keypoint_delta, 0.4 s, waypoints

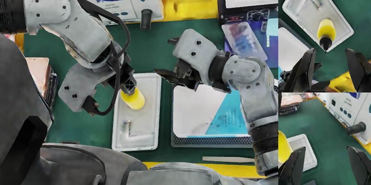R -96 619 270, -85 31 43, 45 1 89, 56. L -171 581 217, -1 100 0, -70 -1 71, 41. Camera 698, -22 93 30, 97 23 0

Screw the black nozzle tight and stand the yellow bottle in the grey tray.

R500501499501498505497498497 L467468508499500503505500497
